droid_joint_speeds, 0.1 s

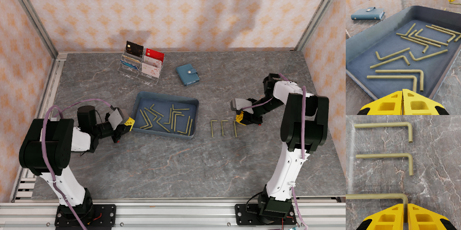R joints -8 117 77 -55 -34 -99, 360 -261 28, 0 56 -83, 100 -1 -1, 4. L joints 3 102 27 38 53 34, 336 169 55, 48 -80 -36, -87 -49 -6, 0. Camera -149 9 952, 50 0 -87, -1 -100 0

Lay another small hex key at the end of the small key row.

[0.02, 0.07, -0.11, 0.18, 0.00, 0.03, 1.00, 0.00, 0.00, 0.00, 0.00, 0.00, 0.00, 1.00]
